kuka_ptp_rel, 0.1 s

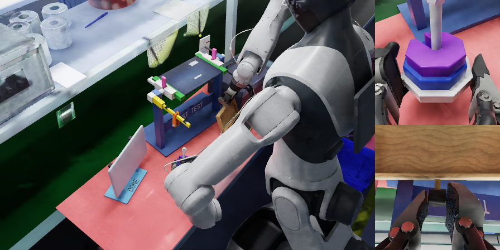R joints 38 -85 -66 -113 -99 -24 10, 395 -103 116, 36 9 -93, -24 97 0, 18. L joints 56 -31 16 -87 23 25 67, 316 251 65, 88 -46 -6, -47 -88 -10, 68. Camera -311 890 1140, 49 -52 -69, -73 -69 0

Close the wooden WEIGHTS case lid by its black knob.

R: GRIP(11.8)
L: PTP_REL {A1 -0.47, A2 -0.11, A3 -0.17, A4 0.53, A5 -0.06, A6 -0.69, A7 -0.44}
L: GRIP(52.2)
